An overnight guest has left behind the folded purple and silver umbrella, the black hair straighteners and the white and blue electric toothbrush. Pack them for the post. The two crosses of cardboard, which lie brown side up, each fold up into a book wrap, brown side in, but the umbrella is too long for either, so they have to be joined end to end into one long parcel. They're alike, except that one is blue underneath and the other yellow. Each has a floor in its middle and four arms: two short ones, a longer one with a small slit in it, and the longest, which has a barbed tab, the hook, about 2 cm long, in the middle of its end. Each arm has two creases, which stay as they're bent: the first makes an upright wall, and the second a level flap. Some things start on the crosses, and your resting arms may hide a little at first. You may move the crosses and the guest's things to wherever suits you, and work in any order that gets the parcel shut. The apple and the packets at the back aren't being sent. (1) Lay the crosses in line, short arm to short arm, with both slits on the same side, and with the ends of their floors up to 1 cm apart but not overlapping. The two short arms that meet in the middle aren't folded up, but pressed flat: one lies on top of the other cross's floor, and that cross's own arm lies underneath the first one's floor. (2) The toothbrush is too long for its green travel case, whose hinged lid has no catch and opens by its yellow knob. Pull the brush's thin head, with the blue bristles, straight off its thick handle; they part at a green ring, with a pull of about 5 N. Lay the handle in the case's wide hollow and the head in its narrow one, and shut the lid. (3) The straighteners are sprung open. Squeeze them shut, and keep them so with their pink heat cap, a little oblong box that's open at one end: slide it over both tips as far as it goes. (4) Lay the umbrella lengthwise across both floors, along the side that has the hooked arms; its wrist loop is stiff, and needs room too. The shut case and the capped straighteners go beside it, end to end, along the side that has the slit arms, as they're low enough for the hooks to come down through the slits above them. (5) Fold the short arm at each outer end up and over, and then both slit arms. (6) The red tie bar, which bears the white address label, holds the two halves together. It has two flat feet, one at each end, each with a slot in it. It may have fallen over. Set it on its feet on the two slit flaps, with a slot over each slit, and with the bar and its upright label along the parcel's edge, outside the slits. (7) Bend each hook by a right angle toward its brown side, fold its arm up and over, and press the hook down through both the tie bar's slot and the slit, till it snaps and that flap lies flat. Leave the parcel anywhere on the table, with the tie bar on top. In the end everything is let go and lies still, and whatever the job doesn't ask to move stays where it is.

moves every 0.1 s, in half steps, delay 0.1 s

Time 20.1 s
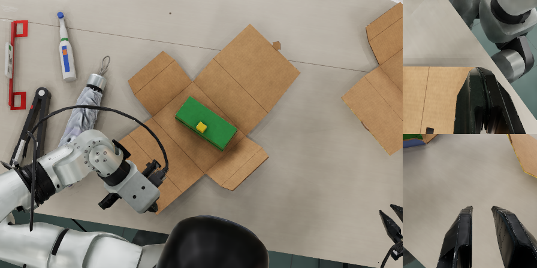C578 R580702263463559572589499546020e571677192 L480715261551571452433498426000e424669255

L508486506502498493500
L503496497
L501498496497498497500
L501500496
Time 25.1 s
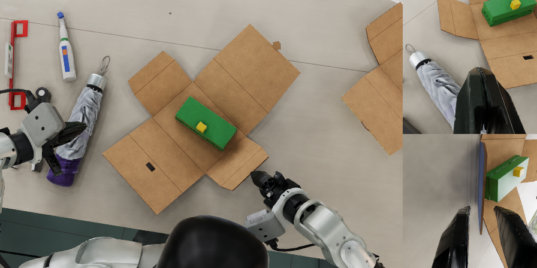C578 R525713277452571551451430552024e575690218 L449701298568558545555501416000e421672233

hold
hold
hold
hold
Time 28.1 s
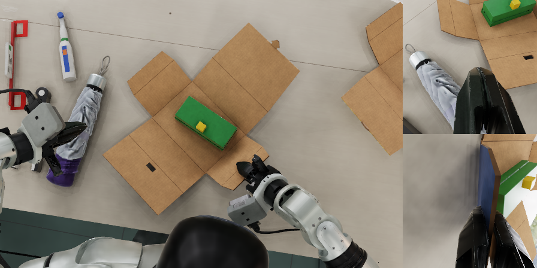C578 R518722284450570551449428548003e570697226 L449701298568558545555501416000e421672233

R510492491499460503498
R508494491499456504498
R506496492497456505498
R503498491497454505498
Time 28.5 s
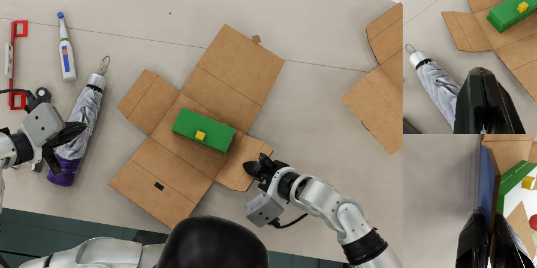C578 R521721284441570539439429535003e574691230 L449701298568558545555501416000e421672233

R503500489497454503498
R501504489497462505498
R499508492497470505498
R499506496499484503518
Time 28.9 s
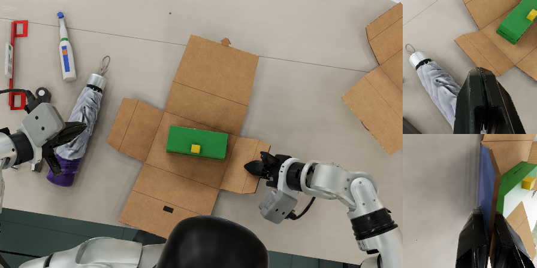C578 R521722283432570523433429520003e573688236 L449701298568558545555501416000e421672233

R499502498500494500518
R500500500500500500514
hold
hold
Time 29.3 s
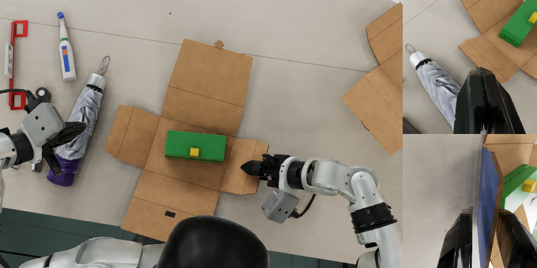C578 R521723282431570519432428517020e573688238 L449701298568558545555501416000e421672233

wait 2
R520478496
R539460489
R552444485
R547438484
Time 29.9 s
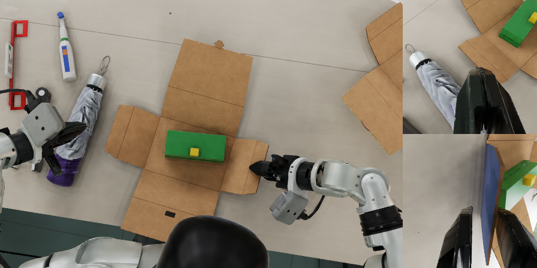C578 R526720282432571520432429518020e575685236 L449701298568558545555501416000e421672233

R528456491
R511478496
R500492500
R503496501
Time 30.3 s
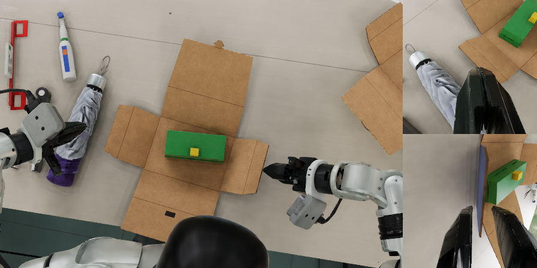C578 R531714280431570519432429517020e577680234 L449701298568558545555501416000e421672233

R503496503
R503496503
hold
hold
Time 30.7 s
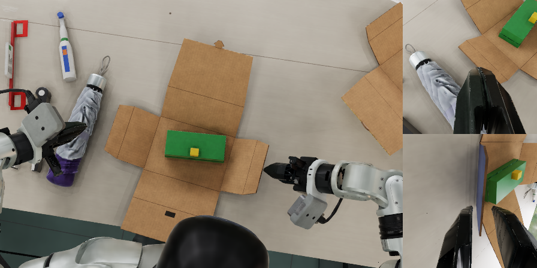C578 R531713280431570519432428517020e577680235 L449701298568558545555501416000e421672233

hold
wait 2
R485500505499500496480
R470500510497500492480
R457504510495498491492
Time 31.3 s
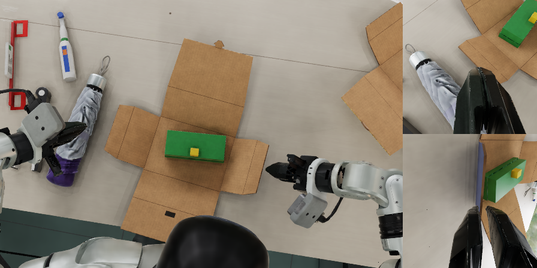C578 R530713281432571520431429517005e577680235 L449701298568558545555501416000e421672233

R458510507495498491500
R473514502496500493500
R487516500
R503526495
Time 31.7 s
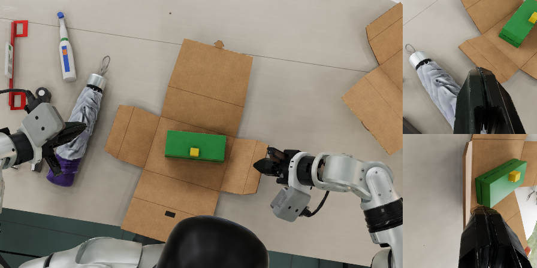C578 R525713283435574518428433518000e575680239 L449701298568558545555501416000e421672233

R513538494
R521544493
R523540494
R523542494
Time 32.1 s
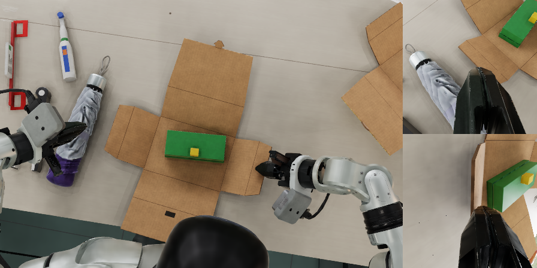C578 R527719282435574518428433519000e575683237 L449701298568558545555501416000e421672233

R522544495
R515546495
R513546496
R508542497
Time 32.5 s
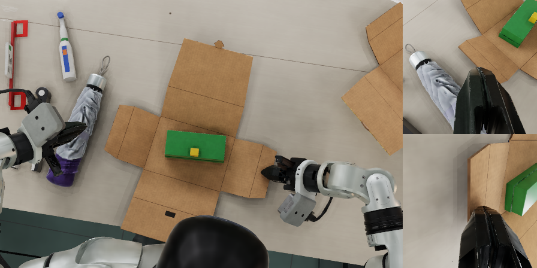C578 R530726281435574518429432519000e574686236 L449701298568558545555501416000e421672233

R506538498
R503526497
R503516497
R503512495
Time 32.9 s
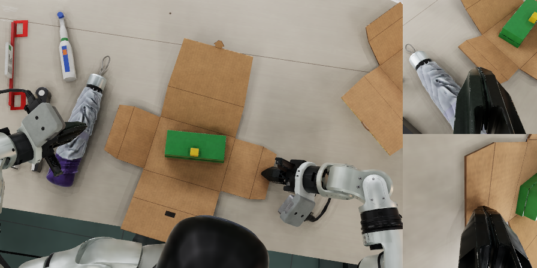C578 R530730281435573519429432518000e573688236 L449701298568558545555501416000e421672233

R503512495
R501510496
R503510495
R512482492
R522454489
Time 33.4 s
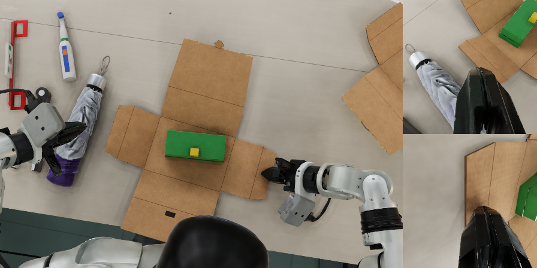C578 R530730281434573519429432518000e573688236 L449701298568558545555501416000e421672233

R518456490
R494466496501496508500
R489486497500496506500
R492488501
